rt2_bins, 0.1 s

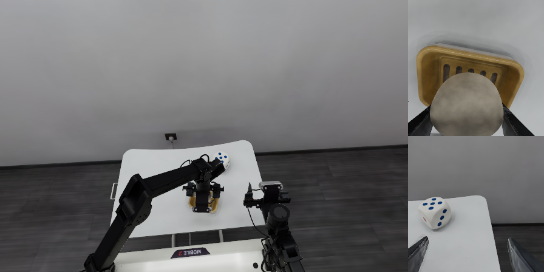R 242 -301 185, 97 -3 -25, -4 -100 -2, 83. L 269 -71 68, 0 1 -100, 15 99 1, 65. Camera -88 -61 952, 62 -4 -79, -9 -100 -2

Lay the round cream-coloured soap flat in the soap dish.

0 128 128 128 128 128 128 0 128 128 126 128 127 128 180
